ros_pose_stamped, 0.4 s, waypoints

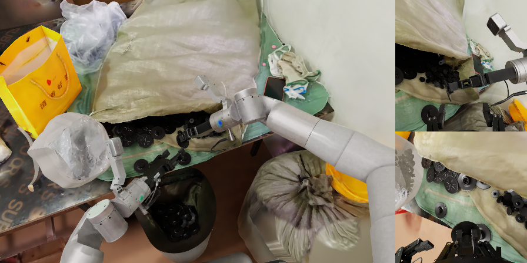R 530 -70 105, 26 62 -74, 22 -78 -58, 15. L 469 -14 140, 62 -74 -27, -44 -61 66, 62. Camera 116 19 876, 48 -15 -87, -29 -96 0
right_pose: {position: {x: 0.5296, y: -0.0698, z: 0.1046}, orientation: {x: -0.931, y: -0.061, z: -0.160, w: 0.322}}
right_gripper: {position: 0.0153}
left_pose: {position: {x: 0.4691, y: -0.0144, z: 0.1402}, orientation: {x: 0.796, y: -0.046, z: 0.412, w: 0.441}}
left_gripper: {position: 0.0622}

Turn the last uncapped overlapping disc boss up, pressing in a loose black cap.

right_pose: {position: {x: 0.5176, y: -0.0074, z: 0.0769}, orientation: {x: -0.966, y: -0.181, z: -0.134, w: 0.127}}
right_gripper: {position: 0.0002}
left_pose: {position: {x: 0.4359, y: 0.0930, z: 0.1350}, orientation: {x: 0.828, y: -0.187, z: 0.458, w: 0.265}}
left_gripper: {position: 0.0624}
